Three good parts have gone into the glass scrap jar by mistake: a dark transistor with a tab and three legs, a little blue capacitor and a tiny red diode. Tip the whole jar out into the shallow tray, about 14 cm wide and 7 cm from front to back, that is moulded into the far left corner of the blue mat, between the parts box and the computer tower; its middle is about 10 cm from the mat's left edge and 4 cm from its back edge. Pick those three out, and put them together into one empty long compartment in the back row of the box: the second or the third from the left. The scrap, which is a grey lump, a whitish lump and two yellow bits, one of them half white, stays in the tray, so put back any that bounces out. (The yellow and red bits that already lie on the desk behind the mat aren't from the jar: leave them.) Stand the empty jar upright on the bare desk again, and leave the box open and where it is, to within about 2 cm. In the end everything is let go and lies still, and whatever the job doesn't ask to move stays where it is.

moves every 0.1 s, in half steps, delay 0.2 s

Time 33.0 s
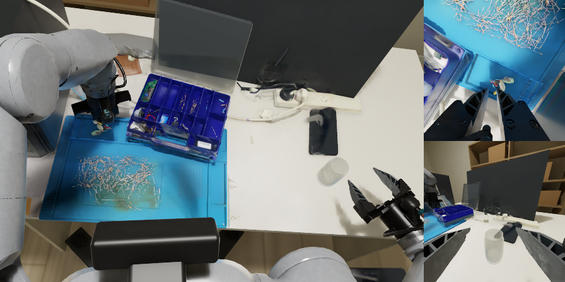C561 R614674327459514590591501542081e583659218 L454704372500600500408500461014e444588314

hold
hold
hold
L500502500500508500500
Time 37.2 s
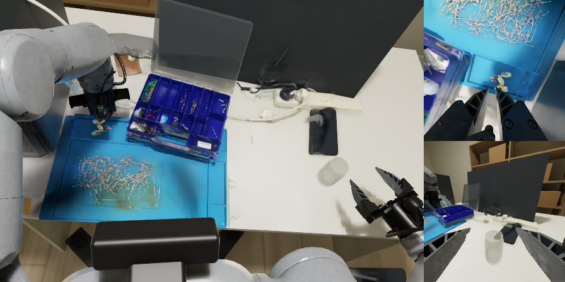C561 R614673326458514590591500542082e584657217 L453701373500600500404500471012e443586314

L502514502500478498500
L500514502500476500500
L498514500500480500500
L500514500500486500500
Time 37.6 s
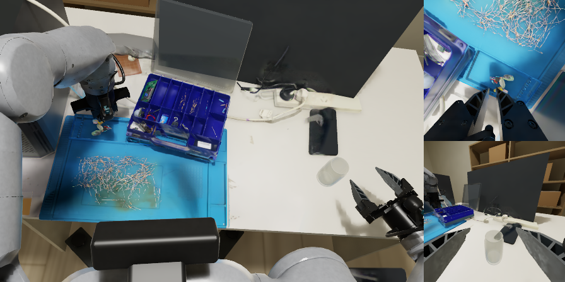C561 R614673326458514590591500542082e584657217 L453704374500600500410500456012e442589314

L500514502500488500500
L500514502500490500500
L500514500
L500514500
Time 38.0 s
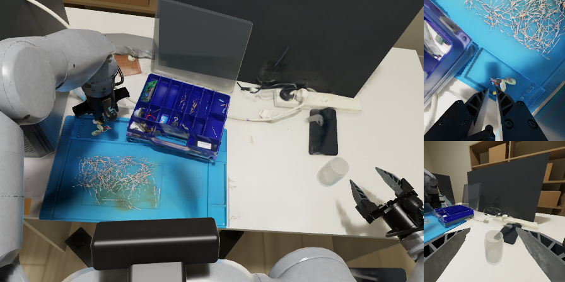C561 R614673326458514590591500542082e584657217 L453707374500600500416500446012e442591315

L500510502
L500508502
L500510502
L500512502
